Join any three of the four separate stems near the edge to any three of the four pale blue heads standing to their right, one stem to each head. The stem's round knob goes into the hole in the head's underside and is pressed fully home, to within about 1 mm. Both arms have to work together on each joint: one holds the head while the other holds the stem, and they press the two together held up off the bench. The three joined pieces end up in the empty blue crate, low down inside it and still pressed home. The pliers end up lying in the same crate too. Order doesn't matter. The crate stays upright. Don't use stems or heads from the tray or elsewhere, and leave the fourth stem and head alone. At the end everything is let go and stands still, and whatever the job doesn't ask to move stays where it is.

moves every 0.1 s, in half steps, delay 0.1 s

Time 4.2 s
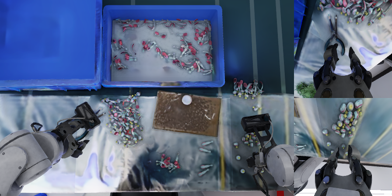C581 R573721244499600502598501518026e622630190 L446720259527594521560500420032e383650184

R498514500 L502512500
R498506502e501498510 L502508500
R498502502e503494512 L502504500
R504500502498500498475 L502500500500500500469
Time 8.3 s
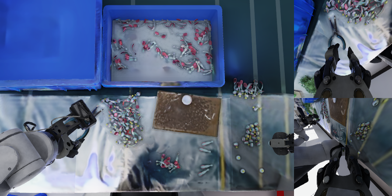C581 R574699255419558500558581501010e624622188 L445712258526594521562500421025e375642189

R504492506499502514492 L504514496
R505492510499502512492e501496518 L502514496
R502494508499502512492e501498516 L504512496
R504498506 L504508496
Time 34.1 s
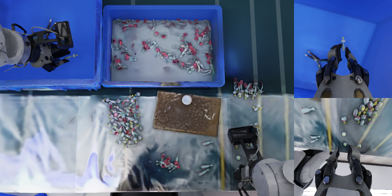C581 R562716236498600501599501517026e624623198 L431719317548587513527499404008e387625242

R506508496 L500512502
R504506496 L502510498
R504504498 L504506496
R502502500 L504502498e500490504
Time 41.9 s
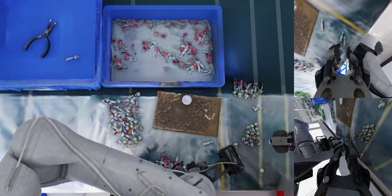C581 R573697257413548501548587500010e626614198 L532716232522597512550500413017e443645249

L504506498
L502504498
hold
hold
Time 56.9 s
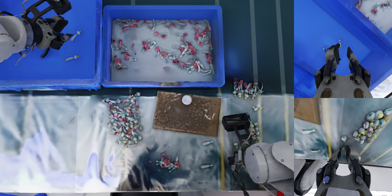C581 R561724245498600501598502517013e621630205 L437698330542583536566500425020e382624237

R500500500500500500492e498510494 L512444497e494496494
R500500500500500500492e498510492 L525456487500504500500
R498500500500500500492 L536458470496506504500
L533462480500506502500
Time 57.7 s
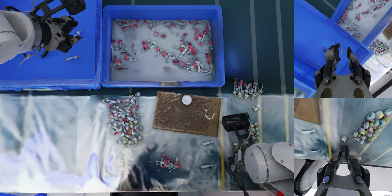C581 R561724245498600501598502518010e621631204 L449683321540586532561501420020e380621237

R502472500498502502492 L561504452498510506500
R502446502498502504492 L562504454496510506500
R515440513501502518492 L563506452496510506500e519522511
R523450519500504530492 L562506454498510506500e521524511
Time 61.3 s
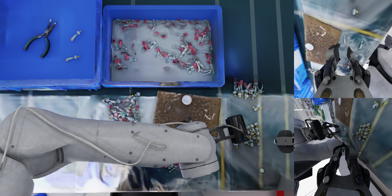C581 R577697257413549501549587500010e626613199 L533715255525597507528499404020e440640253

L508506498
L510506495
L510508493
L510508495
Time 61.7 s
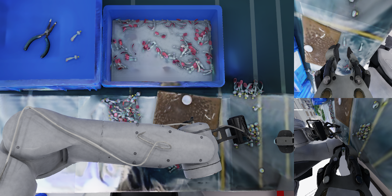C581 R577697257413549501549587500010e626613199 L535716254525597507528500404020e442640253

L508504496
L506500498
hold
hold
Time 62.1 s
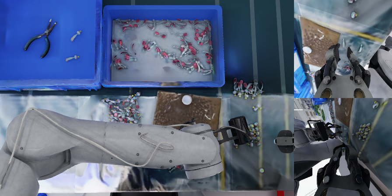C581 R577697257413549501549587500010e626613199 L536717254525597507528500404020e443640253

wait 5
L500510498
L498520498500498502500
L496526498
L498526498
L498522500
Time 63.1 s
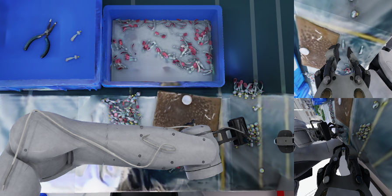C581 R577697257413549501549587500010e626613199 L536720254524597507529500404020e444642252

L498516500
L500508500
L500504500
L500502500500500500480
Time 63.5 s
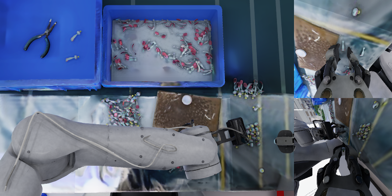C581 R577697257413549501549587500010e626613199 L536723254524597507529500404020e445643251

L498502500500500500480
L498500500500500500489
L498500500500500500492
L498500502500500500492
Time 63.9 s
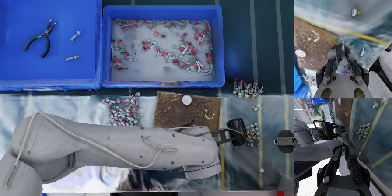C581 R577697257413549501549587500010e626613199 L536723253524597507529500404008e444642251

L498500502500500500492
R480496505 L494478502
R463492510 L490454503500500498492
R445486513 L481448511501502486492
R437484516 L473456518503506478492
R431482516 L463468522505506476492
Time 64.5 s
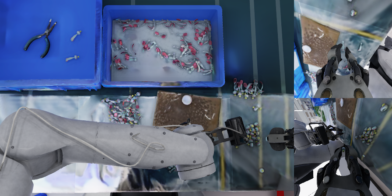C581 R570696259413550501550587499010e626613199 L533716254530595507527498404008e437641253

R431484516 L465472520505506474492e407506489
R431482518 L463478520505506474492e409508481
R429482518 L463480518503506474492
R429482518 L463478518503506474492
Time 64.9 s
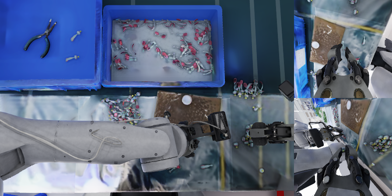C581 R557694262413550501550587499010e626615200 L527711258548587508521497402008e419641251

R429482516 L463478518505506474492
R429480516 L463480518505506474492
R429480516 L461480518503506476492
R429480518 L461480520503506476492
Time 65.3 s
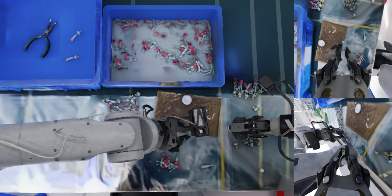C581 R544691265413550501550587499010e625620202 L520706262564576507515496401008e404639246

R429480518 L463480522505506474492
R429480518 L461482522505504474492
R429480518 L459482522503504476492
R429480518 L461482522503506476492
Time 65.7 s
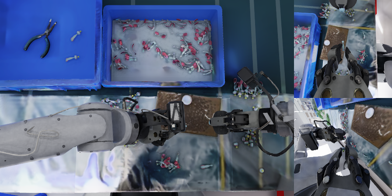C581 R531688268413550501550587499010e622627205 L513702265578562505509497400008e393637240

R429480518 L461482522505506476492e466500468
R455484511 L475492515503502486492e481504477
R458490506 L479494513501500488492
R458496506 L481486511501504484492
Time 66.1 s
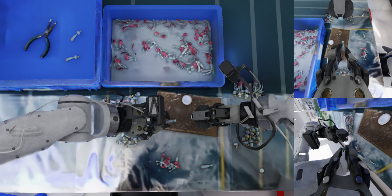C581 R521686271413549501549587500010e619633210 L507699268587550503505498400008e387636235

R452494505 L475490515501502486492
R470496502e484526507 L485494513502500492492
R476502499e486524505 L490496507502500494492
R478506499 L490496505502502494492
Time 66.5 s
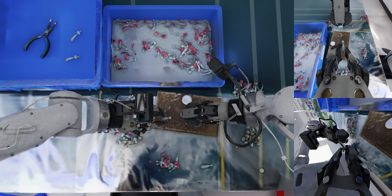C581 R514685273413549501549587500010e616638212 L504696270591542502503499400008e385635234

R478506499 L490498507502502494492
R482508499 L492498506
R484506499 L494498504500500496492
R486506499 L494496504
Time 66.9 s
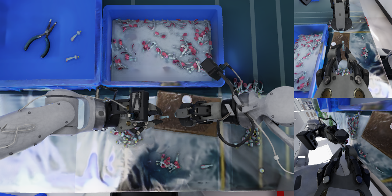C581 R511687273413549501549587500010e614640213 L503696271592539501501499400008e385635233

R488504499 L494498504500500498492
R488504501 L494496504502500496492
R488504501 L494498504
R492504500 L496500502
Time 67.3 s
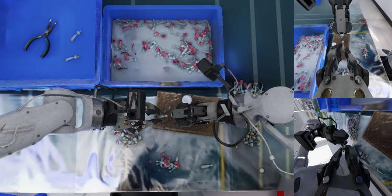C581 R509687273413549501549587500010e613642213 L502695271593536501501500400008e384635233

R496502498
hold
hold
R494504498
R492506496
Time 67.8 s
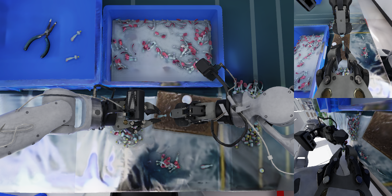C581 R508688273413549501549587500010e613642214 L501695271593536501501500400008e384635233

R488508497
R488508497
R490506497
R492506498
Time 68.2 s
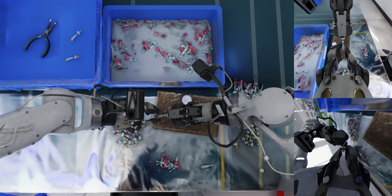C581 R506689272413549501549587500010e612644214 L501695271593536501501500400008e384635233

R490508499
R492506498
R492506498
R490506499
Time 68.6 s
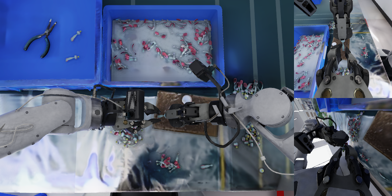C581 R505690272413549501549587500010e611645215 L501695271593536501501500400008e384635233

R492506498
R496504498
hold
hold
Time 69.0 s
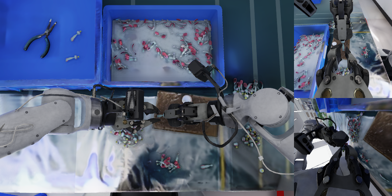C581 R504690273413549501549587500010e611645215 L501696271593537501502500400008e384635233

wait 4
R498502498498500500518
R498502498498500500518
R498502498498500500514
L496506504
L496506504
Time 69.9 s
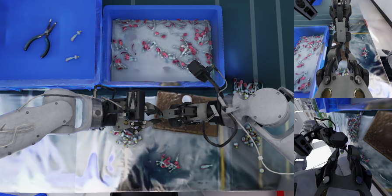C581 R504691272413549501549587499025e611645215 L502695271593536501501500400008e384635233

L496504502
hold
R512492499 L483496513498498504492
R526484501 L467488526496494508492
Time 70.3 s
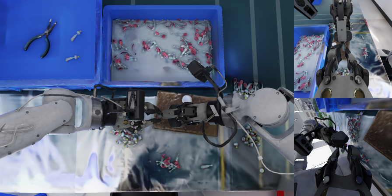C581 R504690272413549501549587499026e611645215 L501695271593536501501499400008e384634233

R544476504 L452480541499490512492
R554472503 L446476543499490514492
R558472503 L444476545497490514492
R558472503 L445474547497490514492
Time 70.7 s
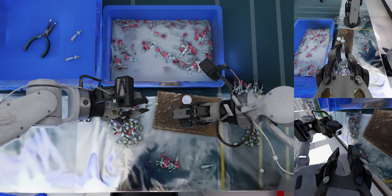C581 R511685272412548500548588499026e615640212 L492692278589545506508497400008e380629232

R558472503 L445476547499488514492
R558472503 L443476547499488514492
R548478503 L442480545497488514492
R538484502 L443482549499488516492e487484491
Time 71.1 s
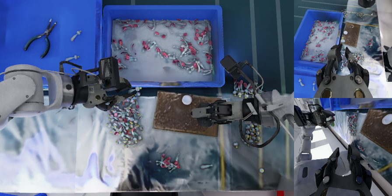C581 R522679272413548500548587499026e619633209 L481688287584554511516495401008e376623230

R520492501 L441486549499488516492e491488490
R508498502 L441488549497488514492
L439494548497488514492
L439492551499488514492
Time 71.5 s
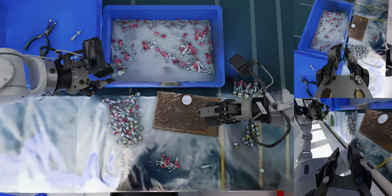C581 R525678272413549501549587499026e621630208 L469685296576563516524495403008e374620229

L439496550497488516492
L441496549497488516492
L441498549497488514492
L443498549497488514492
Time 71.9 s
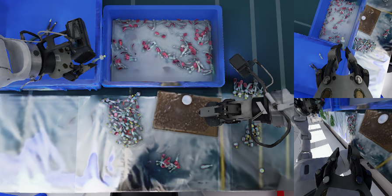C581 R525678272413549501549587499026e621630208 L457685306567571520533496406008e374617230

L443498549497488516492
L443498547497488516492
L445506547497488514492e511506513
L444516545497490514492e513512515
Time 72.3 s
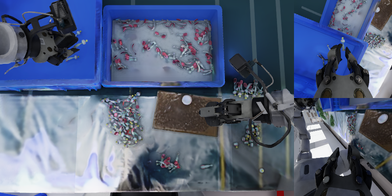C581 R525678272413549501549587499026e621630208 L445685315557579524541498409008e375616233

L452532541499492510492
L456546535499492510492
L467560524496494506492
L479568515498496504492
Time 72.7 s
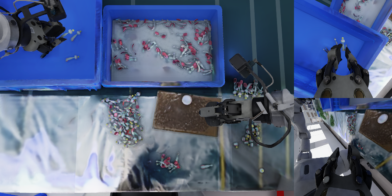C581 R525678272413549501549587499026e621630208 L436691323549583526547500412008e379618236

L484576509
L490578505
L494550498
L496544498
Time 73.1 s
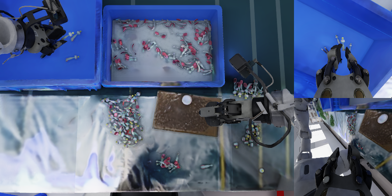C581 R525678272413549501549587499026e621630208 L433705326547584526548500412008e383623239

L496544502
L496552498
L498532498
L498524498
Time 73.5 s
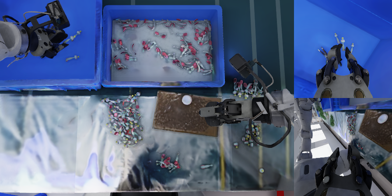C581 R525678272413549501549587499026e621630208 L432712326547584526548500412008e386627240

L498524500
L498528498
L498524498
L500518498
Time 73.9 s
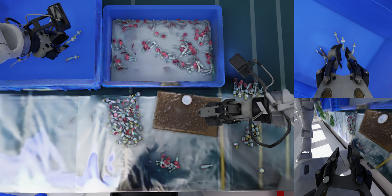C581 R525678272413549501549587499026e621630208 L432716327547584526548500412008e388628241

L500516498
L500514498
L498516496
L500516496
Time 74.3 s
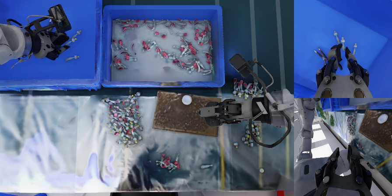C581 R525678272413549501549587499026e621630208 L431719327547584526548500412008e389629242

L500512496
L502506498
L500504498
L502504498
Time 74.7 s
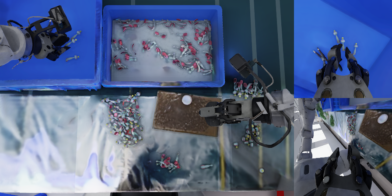C581 R525678272413549501549587499026e621630208 L431720327547584526548500412008e390630242

hold
L500502498
L500502498
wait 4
L500500500500500500514
L500500500500500500513
L500500500500500500511
hold
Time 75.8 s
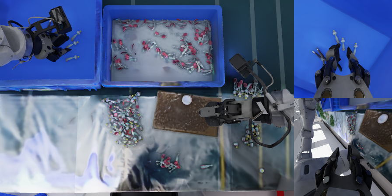C581 R525678272413549501549587499026e621630208 L431721327547584526548500412019e390630242

hold
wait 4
L500468500
L500436500
L496398506
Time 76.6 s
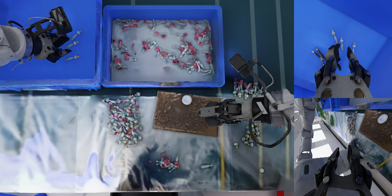C581 R525678272413549501549587499026e621630208 L432718326547584525548499412020e388629241

L498384506
L498378508
L498378506
L498376506
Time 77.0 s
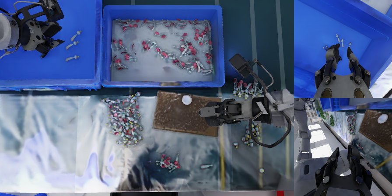C581 R525678272413549501549587499026e621630208 L432696326547584525548499412020e381620238

L498376506
L498424506
L496470506e498500498
Le502508498
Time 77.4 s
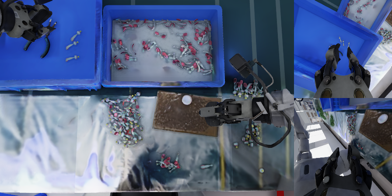C581 R525678272413549501549587499026e621630208 L431678327548584526548500412020e378613237

hold
hold
hold
hold
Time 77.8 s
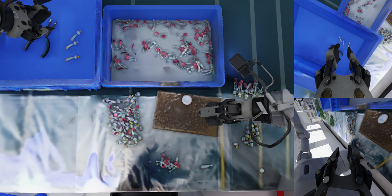C581 R525678272413549501549587499026e621630208 L431678327547584526548500412020e378614237

hold
hold
hold
hold
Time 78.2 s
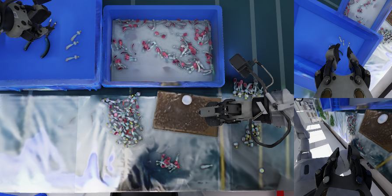C581 R525678272413549501549587499026e621630208 L431678327547584526548500412020e378614237

hold
hold
hold
hold
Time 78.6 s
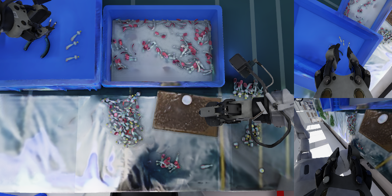C581 R525678272413549501549587499026e621630208 L431678327547584526548500412020e378614237

hold
hold
hold
hold
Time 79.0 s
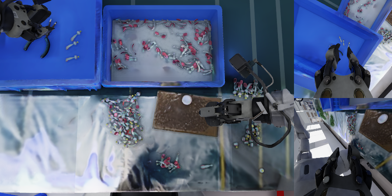C581 R525678272413549501549587499026e621630208 L431678327547584526548500412020e378614237

done
